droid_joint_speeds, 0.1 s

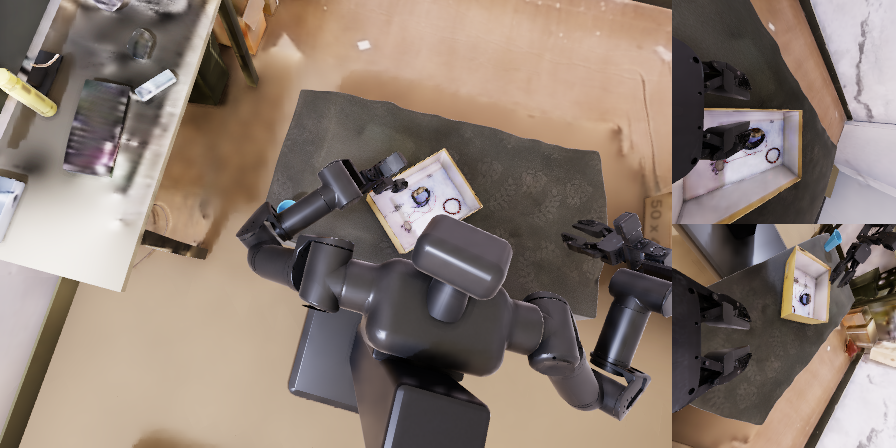R joints 28 -42 -38 -121 3 38 81, 325 -435 261, 35 44 -83, 78 -63 0, 34. L joints -7 42 -31 -124 36 56 -1, 402 93 148, 48 -47 -74, -70 -71 0, 43. Camera -11 201 1403, 15 4 -99, 26 -97 0

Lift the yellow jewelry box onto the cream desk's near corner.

[0.00, 0.00, 0.00, 0.00, 0.00, 0.00, 0.00, 0.58, -0.18, -0.24, -0.33, 0.62, -0.32, -0.36, -0.16, 0.59]
